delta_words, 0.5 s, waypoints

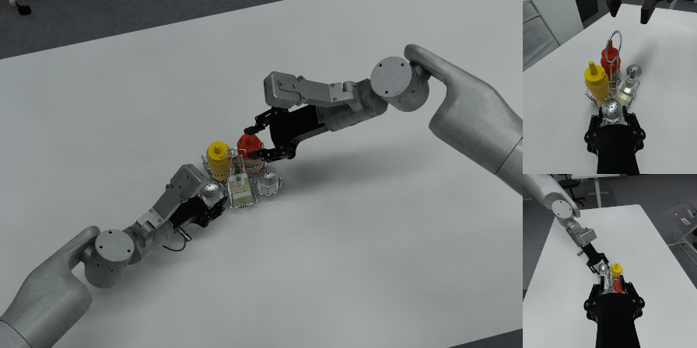R -8 825 304, -81 57 -12, -14 0 99, 36. L -98 973 251, 54 61 58, 73 1 -69, 46. Camera 1030, 0 96 29, 100 0 0

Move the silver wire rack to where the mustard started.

R right 0 tipaway 0 close 1 L left 29 up 32 near 41 tipaway 0 open 1
